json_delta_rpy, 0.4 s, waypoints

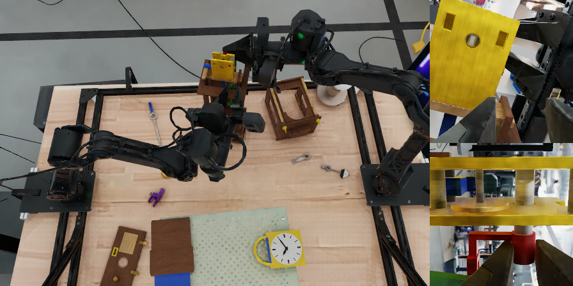R 251 -13 351, 6 100 0, 1 0 100, 12. L 149 -20 330, 96 -27 9, -29 -90 33, 26. Camera -287 1 1009, 41 3 -91, -1 -100 -4

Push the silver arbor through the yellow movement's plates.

{"right": {"position": {"x": -4.0, "y": 1.7, "z": -0.5}, "rotation": {"roll": 0.2, "pitch": -0.1, "yaw": 0.3}, "grip": 0.05}, "left": {"position": {"x": 0.0, "y": 0.1, "z": 0.0}, "rotation": {"roll": -0.1, "pitch": 0.1, "yaw": 0.0}}}
